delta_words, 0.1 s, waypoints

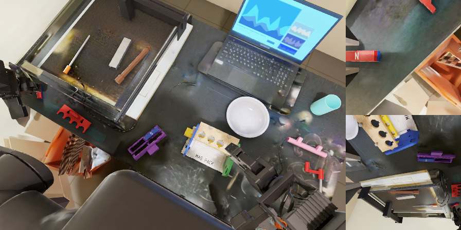R 166 585 60, -44 64 63, -48 -76 44, 33. L -596 850 355, -7 96 26, -96 0 -27, 33. Camera 899, 0 96 28, 100 0 0

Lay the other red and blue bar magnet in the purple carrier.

R away 1 tipaway 0 open 1 L down 8 away 3 cw 1 open 1
